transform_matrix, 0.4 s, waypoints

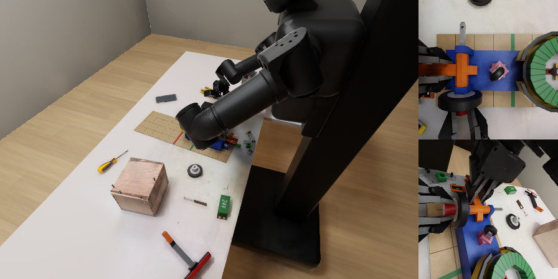R 247 -73 78, -28 74 -62, 86 -10 -50, 23. L 218 8 77, 8 0 -100, -12 -99 -1, 20. Camera 57 743 851, 21 -65 -73, -95 -31 0
right matrix: 0.430 0.859 -0.276 0.247 0.668 -0.097 0.737 -0.073 0.607 -0.502 -0.616 0.078; gripper: 0.023
left matrix: 0.990 -0.119 0.077 0.218 -0.119 -0.993 -0.004 0.008 0.077 -0.005 -0.997 0.077; gripper: 0.020

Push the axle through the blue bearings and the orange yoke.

right matrix: 0.431 0.858 -0.278 0.247 0.669 -0.097 0.737 -0.073 0.606 -0.504 -0.616 0.078; gripper: 0.000
left matrix: 0.974 -0.121 0.192 0.216 -0.120 -0.993 -0.018 0.008 0.193 -0.005 -0.981 0.073; gripper: 0.000
